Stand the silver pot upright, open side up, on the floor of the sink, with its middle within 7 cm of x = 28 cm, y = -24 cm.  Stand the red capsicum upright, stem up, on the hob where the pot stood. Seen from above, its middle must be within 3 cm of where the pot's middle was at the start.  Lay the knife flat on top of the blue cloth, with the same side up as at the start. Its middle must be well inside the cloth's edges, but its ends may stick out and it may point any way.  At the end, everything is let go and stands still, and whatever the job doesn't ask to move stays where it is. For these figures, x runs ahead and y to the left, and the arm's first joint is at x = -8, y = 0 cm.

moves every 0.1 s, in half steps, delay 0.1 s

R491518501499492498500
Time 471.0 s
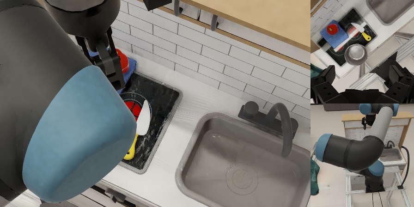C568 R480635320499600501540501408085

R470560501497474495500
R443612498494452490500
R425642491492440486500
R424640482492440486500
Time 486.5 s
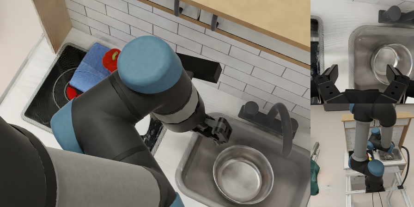C568 R515708324532595501586472458076

R431476573521526492500
R424474572523526491500
R418474569524524493500
R415472564526524494500
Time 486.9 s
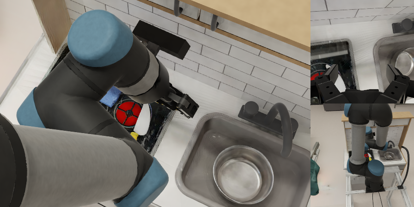C568 R502704337537592509577475441076

R412472559527524498500
R411472554527524498500
R413474549528522500500
R419476540526520501500
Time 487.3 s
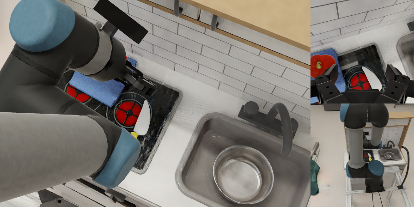C568 R488699346540590517568484428076

R427478533524518502500
R435480527520516502500
R445484521515512503500
R458488515513508502500
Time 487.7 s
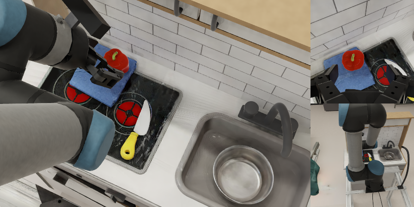C568 R473696352541587526559497419076

R475492508508504502500
R490496503
hold
hold
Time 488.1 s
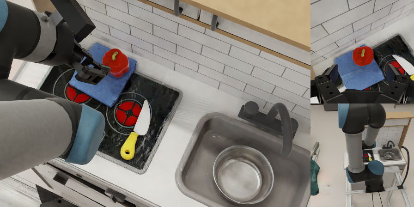C568 R470694353541587529558500418076

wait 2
R505512501500500500492
R510522506500500500492
R514530508500500500492
R514530508
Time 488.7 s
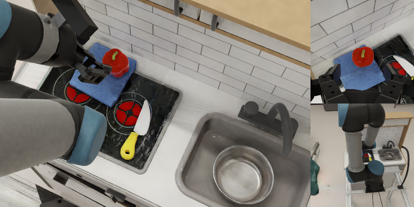C568 R471697354541587529558500418068

R514530508
R514530508
R515530510
R517530509
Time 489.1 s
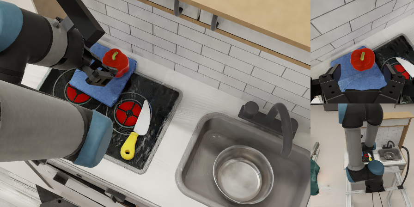C568 R474702355541587529558500418068

R517530509
R515530510
R516528512
R515528510
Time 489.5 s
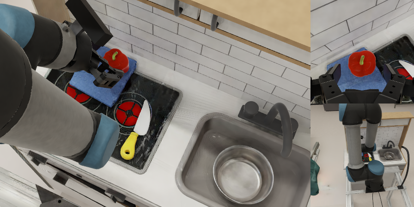C568 R476707357541587529558500418068

R511518507
R508518507
R508516507
R509516504
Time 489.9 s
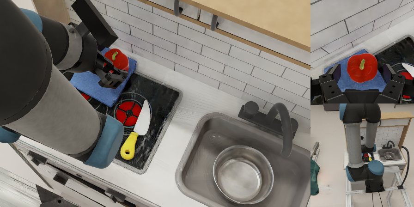C568 R478710358541587529558500418068

R507512505
R507512505
R507512505
R506508503
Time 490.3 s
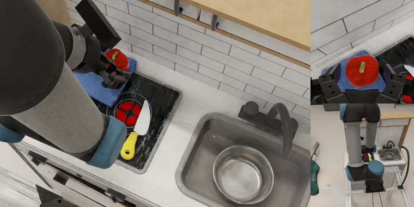C568 R479713359541587529558500418068

R504504502500502500460
R503502501500502500460
R503502501500500500460
R500502500500500500460
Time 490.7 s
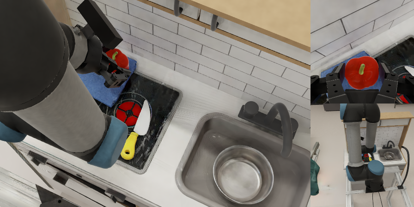C568 R479713359541587529557500418047

R500502500498500501460
R500502500498500501460
R500502500500500500460
hold
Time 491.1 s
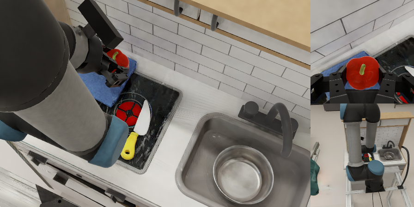C568 R479714359541587528557500418039

hold
hold
hold
R500492500
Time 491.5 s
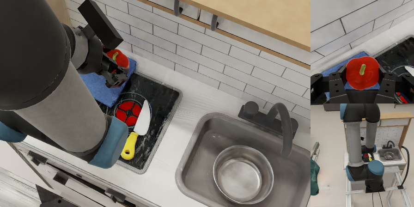C568 R479714359541587529557500418039

R500484500
R500474500
R500470500
R500474500
R500478500
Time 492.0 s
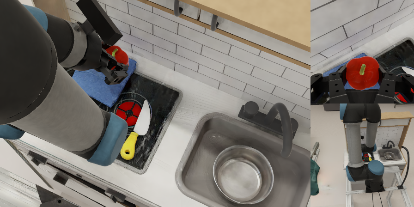C568 R479710359541587529557500418039

R500480500
R500486500
R501492502
hold
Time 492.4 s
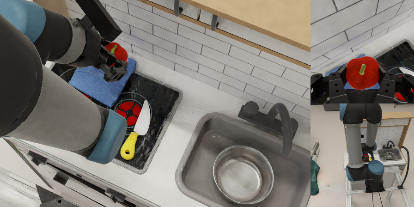C568 R479707359541587529557500418039

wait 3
R495500496500502500490
R487504482498508501490
R475508461498518504490
R463510441499528505490
R456512424499536505490
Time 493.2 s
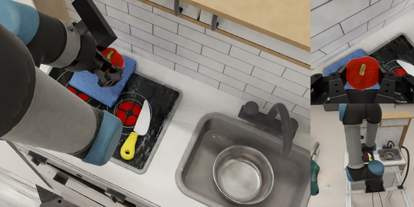C568 R477708355542587525551500414039

R453514412498540504490
R456512405497540499490
R458510404498540497490
R465506409500536496490
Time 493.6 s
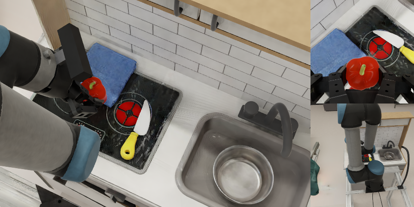C568 R468710337546588512526500403039

R471504419501532495490
R480502438501524495490
R486502460502516496490
R494500482501506497490
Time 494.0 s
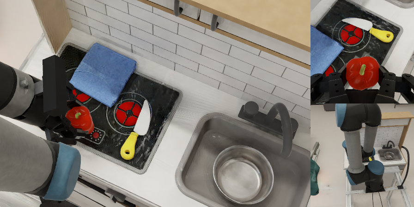C568 R464711326549587505510500401039

R498500492
hold
hold
hold
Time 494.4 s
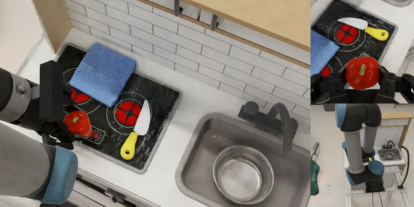C568 R463710324550586505509500400039

hold
R500508500
R500516500
R500518500
R499516498
R501510497
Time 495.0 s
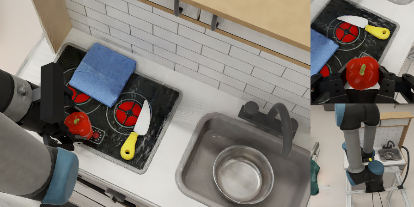C568 R463713325550586505509500400039

R501510497
R502506499498500501522
R500504500498500501522
R500500500500500500522
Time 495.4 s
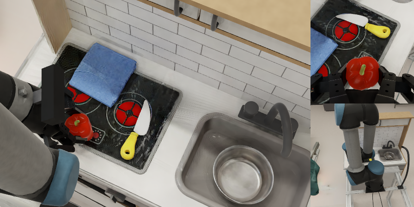C568 R463714324550587504509499400044

R500500500500502500518
R500500500500502500506
hold
hold
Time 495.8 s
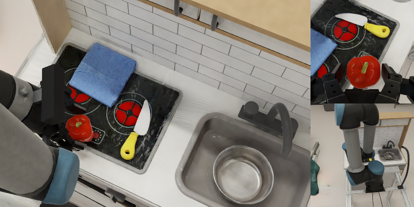C568 R463714324550587504508499400061

hold
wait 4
R500494500
R500486500
R500474500
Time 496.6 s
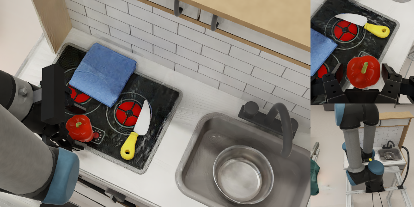C568 R463714324550587504508499400061

R501468502
R501474502
R501474502
R501472502
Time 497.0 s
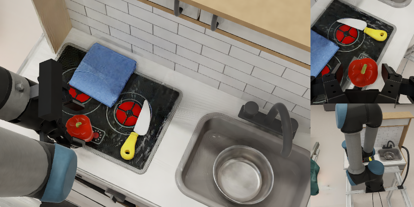C568 R463709324550587504508499400061

R501464502
R501472502
R501474502
R502472503
